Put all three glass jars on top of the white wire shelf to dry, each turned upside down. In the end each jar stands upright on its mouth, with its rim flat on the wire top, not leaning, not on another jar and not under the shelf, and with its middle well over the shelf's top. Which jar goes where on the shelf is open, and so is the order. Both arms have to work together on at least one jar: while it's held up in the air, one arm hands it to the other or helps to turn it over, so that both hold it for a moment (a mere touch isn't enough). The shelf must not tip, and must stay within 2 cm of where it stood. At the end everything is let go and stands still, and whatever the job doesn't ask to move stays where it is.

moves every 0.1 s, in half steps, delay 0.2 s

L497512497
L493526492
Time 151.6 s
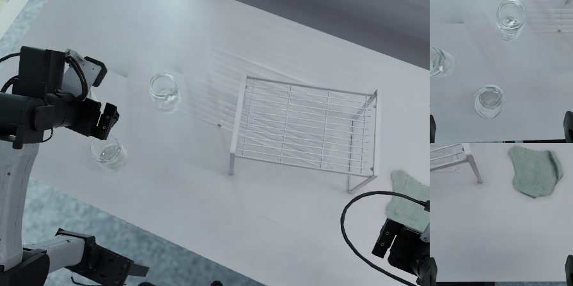C571 R592690272515590542592502462098 L443689337519588544592499461098

L487552484506494498500
L480564476512490497500
L472578473521486494500
L466584479527480493500
L465594484531478492500
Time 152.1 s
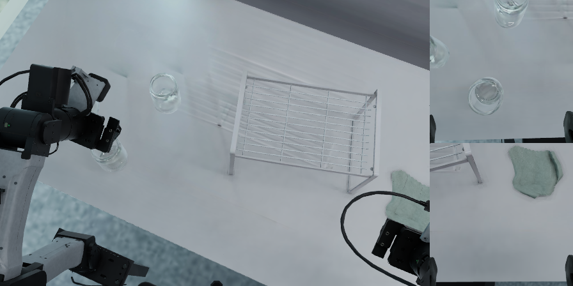C571 R592690272515590542592502462098 L442701332518589542593499462098

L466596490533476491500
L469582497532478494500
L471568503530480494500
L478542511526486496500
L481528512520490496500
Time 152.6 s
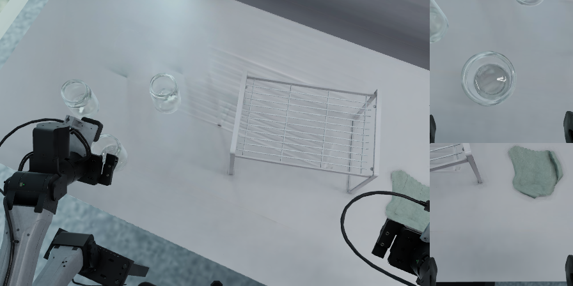C571 R592690272515590542592502462098 L435725323515583554597499474098

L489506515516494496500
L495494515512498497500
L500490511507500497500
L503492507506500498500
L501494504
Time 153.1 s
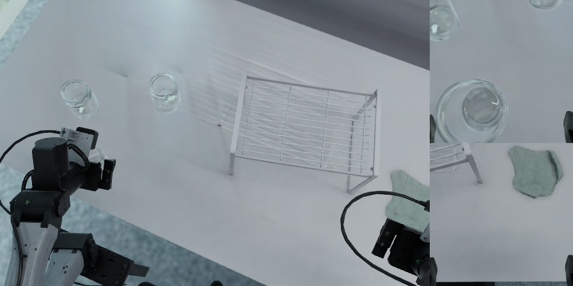C571 R592690272515590542592502462098 L432731323513578562598500480098

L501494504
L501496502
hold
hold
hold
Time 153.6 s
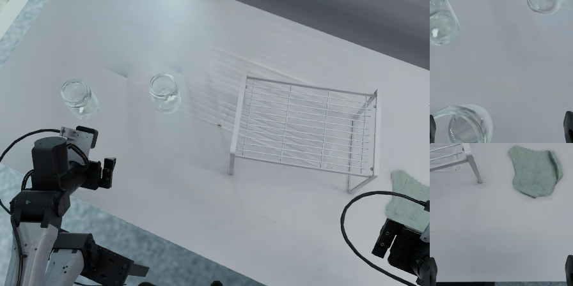C571 R592690272515590542592502462098 L432731324513577563598500479098

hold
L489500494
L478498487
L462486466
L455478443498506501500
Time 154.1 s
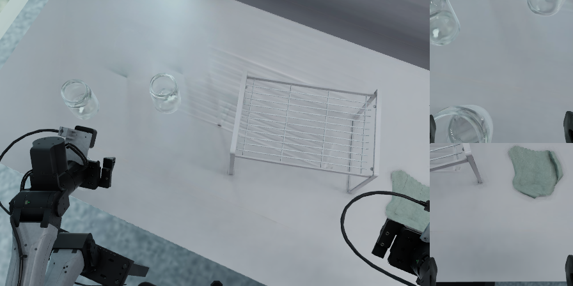C571 R592690272515590542592502462098 L431730324513576563598499481098

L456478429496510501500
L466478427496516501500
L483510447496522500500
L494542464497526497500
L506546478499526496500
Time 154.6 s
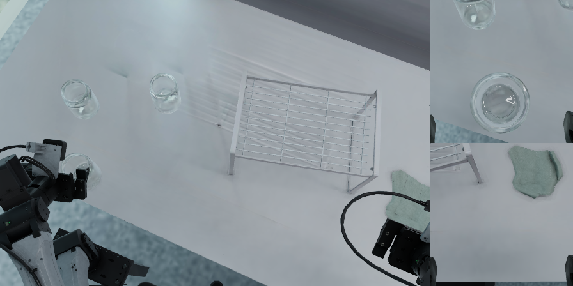C571 R592690272515590542592502462098 L416727314505576565600501491098

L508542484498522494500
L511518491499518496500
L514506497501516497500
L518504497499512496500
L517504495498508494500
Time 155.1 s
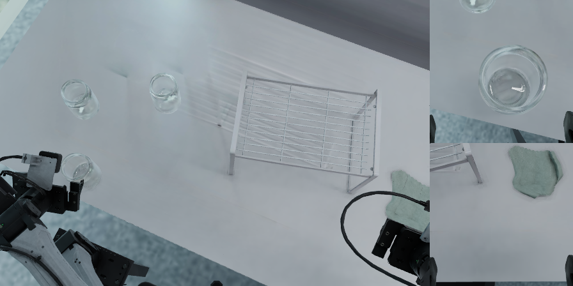C571 R592690272515590542592502462098 L414733311509576564599502484098

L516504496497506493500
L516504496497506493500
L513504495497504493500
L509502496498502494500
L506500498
